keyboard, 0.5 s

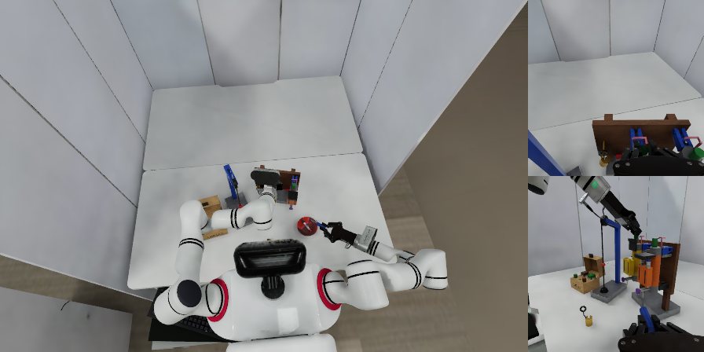R 224 1159 415, -83 26 50, 52 0 85, 12. L 14 1035 569, 10 66 74, 99 0 -14, 15. Camera 1326, -2 87 50, 100 2 0

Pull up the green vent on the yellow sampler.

R> x12 L> z11
